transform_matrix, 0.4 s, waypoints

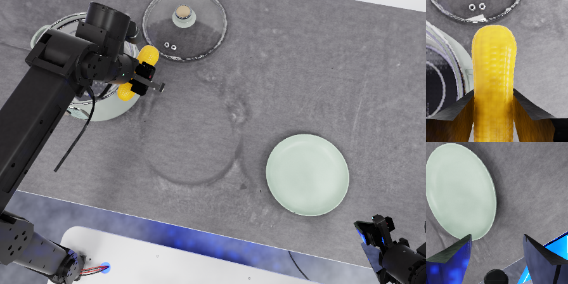R 193 -294 124, 38 32 -87, -66 -56 -50, 51. L 423 221 180, 40 -10 -91, -27 -96 -1, 33. Camera 141 3 806, 26 5 -96, 20 -98 0
right matrix: 0.641 -0.664 0.384 0.193 -0.767 -0.556 0.320 -0.294 0.001 -0.500 -0.866 0.124; gripper: 0.051
left matrix: 0.876 -0.275 0.397 0.423 -0.254 -0.961 -0.105 0.221 0.411 -0.009 -0.912 0.180; gripper: 0.033

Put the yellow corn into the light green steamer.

right matrix: 0.641 -0.665 0.383 0.193 -0.767 -0.556 0.320 -0.294 0.000 -0.499 -0.866 0.123; gripper: 0.052
left matrix: 0.897 -0.169 0.408 0.443 -0.157 -0.986 -0.064 0.294 0.412 -0.007 -0.911 0.176; gripper: 0.000
